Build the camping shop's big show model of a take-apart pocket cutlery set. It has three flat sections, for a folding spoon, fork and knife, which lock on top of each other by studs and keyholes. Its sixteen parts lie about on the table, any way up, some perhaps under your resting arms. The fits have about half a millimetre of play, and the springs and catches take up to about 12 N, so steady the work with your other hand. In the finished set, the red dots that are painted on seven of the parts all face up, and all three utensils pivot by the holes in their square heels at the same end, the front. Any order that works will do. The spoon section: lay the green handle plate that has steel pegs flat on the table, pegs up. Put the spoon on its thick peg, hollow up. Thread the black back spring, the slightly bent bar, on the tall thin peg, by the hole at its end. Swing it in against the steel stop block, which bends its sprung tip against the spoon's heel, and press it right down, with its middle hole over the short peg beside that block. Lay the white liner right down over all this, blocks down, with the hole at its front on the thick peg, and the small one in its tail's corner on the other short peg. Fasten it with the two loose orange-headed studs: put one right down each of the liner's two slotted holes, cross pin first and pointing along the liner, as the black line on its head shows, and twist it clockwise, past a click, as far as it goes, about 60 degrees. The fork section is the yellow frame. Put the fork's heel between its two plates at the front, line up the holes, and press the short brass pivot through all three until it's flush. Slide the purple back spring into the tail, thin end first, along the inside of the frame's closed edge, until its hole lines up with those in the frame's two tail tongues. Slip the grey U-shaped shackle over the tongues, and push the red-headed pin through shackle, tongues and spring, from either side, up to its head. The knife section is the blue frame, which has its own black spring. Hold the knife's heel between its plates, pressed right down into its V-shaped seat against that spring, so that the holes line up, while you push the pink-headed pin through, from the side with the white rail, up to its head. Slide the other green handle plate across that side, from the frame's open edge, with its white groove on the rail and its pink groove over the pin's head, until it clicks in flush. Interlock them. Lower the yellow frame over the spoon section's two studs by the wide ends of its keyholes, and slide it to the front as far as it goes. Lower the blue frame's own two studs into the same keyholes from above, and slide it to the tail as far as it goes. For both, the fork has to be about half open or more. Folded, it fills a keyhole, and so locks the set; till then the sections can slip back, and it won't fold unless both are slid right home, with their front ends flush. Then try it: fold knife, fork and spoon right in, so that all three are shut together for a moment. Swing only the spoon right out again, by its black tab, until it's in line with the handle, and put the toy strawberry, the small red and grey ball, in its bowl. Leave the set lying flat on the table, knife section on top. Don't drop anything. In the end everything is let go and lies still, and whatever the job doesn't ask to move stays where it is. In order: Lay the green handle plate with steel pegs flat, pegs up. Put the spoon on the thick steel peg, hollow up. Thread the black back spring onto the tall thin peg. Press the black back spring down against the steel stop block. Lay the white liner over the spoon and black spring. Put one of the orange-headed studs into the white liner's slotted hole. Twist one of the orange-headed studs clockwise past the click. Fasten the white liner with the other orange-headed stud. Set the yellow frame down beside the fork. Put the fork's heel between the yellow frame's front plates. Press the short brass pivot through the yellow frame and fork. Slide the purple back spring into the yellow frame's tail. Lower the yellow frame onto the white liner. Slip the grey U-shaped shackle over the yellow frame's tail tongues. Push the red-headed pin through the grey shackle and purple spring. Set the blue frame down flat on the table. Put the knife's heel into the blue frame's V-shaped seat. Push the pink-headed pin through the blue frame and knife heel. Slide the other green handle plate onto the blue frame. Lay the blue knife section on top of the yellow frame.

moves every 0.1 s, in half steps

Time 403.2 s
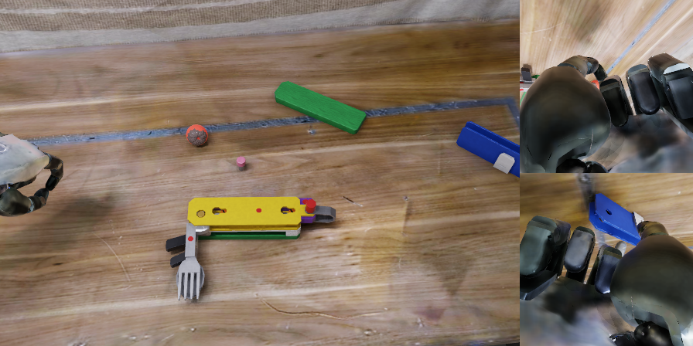C555 R622700396460587527444500417026e628648259 L419686370504598520517479596000e384586259

R527502506500506502500
R522504505
R518502504500504502500
R516502504
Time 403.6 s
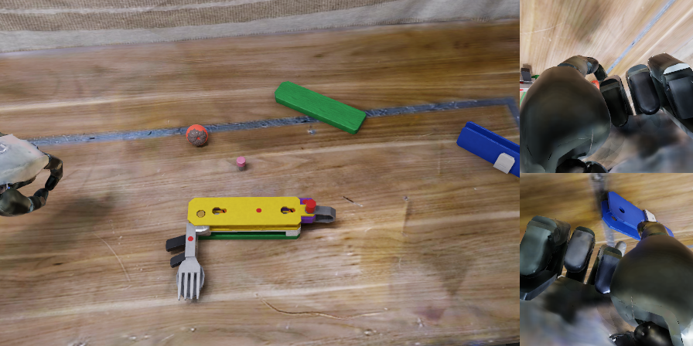C555 R627701397460587528442500418026e628648260 L418686370504598520517479596000e384586259

R514502504502504502500 Le501492506
R516502504 Le501492506
R514502504500504502500
R508502501
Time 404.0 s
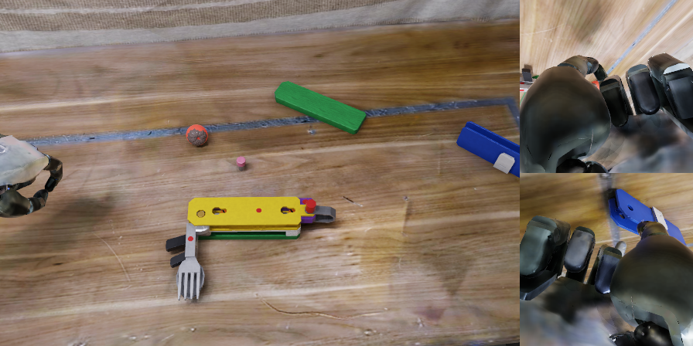C555 R630701398460587530440500420026e628648260 L418686370504598520517480596000e385585260

hold
hold
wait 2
R491518505
R482536512
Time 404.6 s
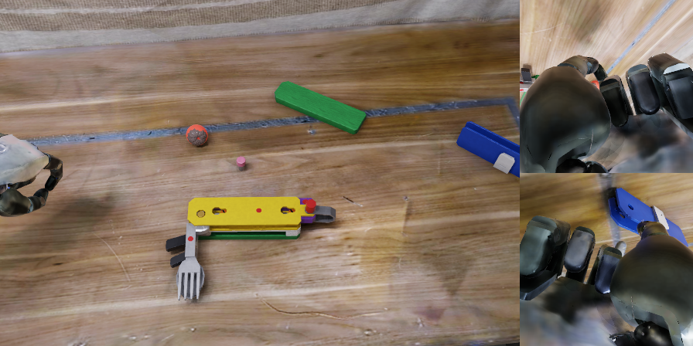C555 R629702399460587530440500420026e627649261 L418686370504598520517479596000e385585260

R476548515
R476548513500500500500
R485528510
R489520505
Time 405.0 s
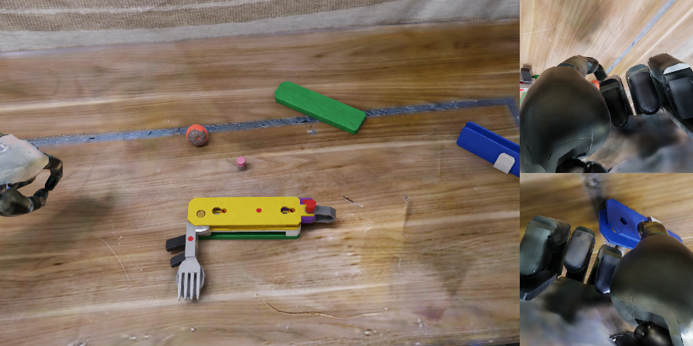C555 R626709401460587530440500420026e625652263 L418686370504598520517479596000e385585260

R493514507
R494514503500500500471
R496508501500500500471
R498504500500500500484
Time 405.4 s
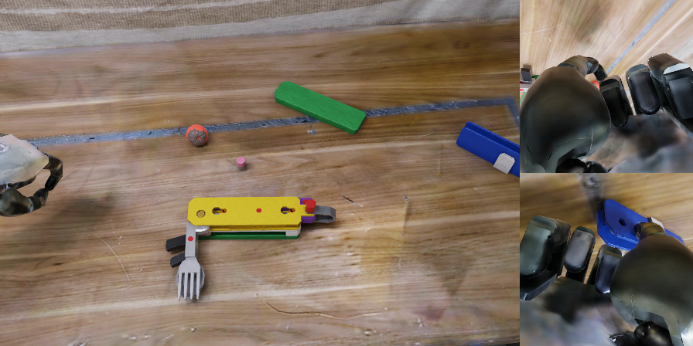C555 R625711401460587531440500420019e624652264 L418686370504598520517479596000e385585260

R498504500500500500484
R498504500500500500484
R498476500
R498448500
R499452504
R501470506
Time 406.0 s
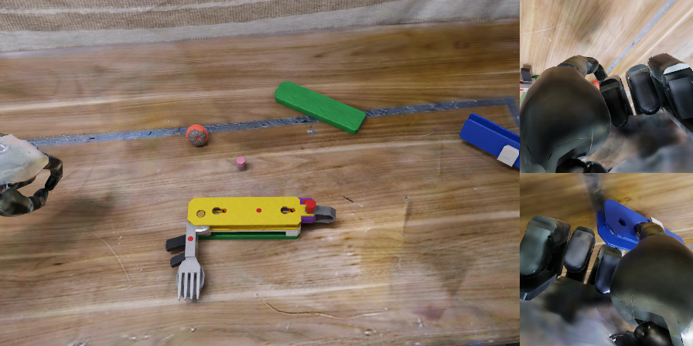C555 R625704401460587530439500420019e626650263 L418686370504598520517479596000e385585260

R500496500
hold
R500496502
R500496502
R500494502
R501494504
R501494504
R500496502
R500496502
R500496502
R500496502
R472490496502498500490 L520488501499502510514
